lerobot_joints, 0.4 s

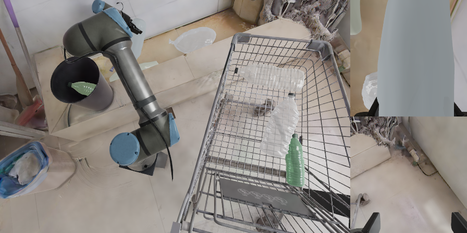R joints -72 -54 -110 -79 83 14, 373 -529 845, 48 0 -88, 3 -100 1, 88. L joints -50 -157 -67 -46 61 -97, 766 767 254, 32 -35 -88, 70 72 -3, 78. Camera -16 198 1360, 23 17 -96, 24 -96 -11
{"right_j1.pos": -71.8, "right_j2.pos": -54.2, "right_j3.pos": -110.5, "right_j4.pos": -79.3, "right_j5.pos": 82.7, "right_j6.pos": 14.5, "right_grip.pos": 100, "left_j1.pos": -50.4, "left_j2.pos": -156.5, "left_j3.pos": -67.3, "left_j4.pos": -45.6, "left_j5.pos": 60.5, "left_j6.pos": -96.8, "left_grip.pos": 89}

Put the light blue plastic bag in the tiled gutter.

{"right_j1.pos": -71.8, "right_j2.pos": -54.2, "right_j3.pos": -110.5, "right_j4.pos": -79.3, "right_j5.pos": 82.7, "right_j6.pos": 14.5, "right_grip.pos": 100, "left_j1.pos": -59.4, "left_j2.pos": -160.2, "left_j3.pos": -63.7, "left_j4.pos": -38.3, "left_j5.pos": 77.3, "left_j6.pos": -110.0, "left_grip.pos": 49}
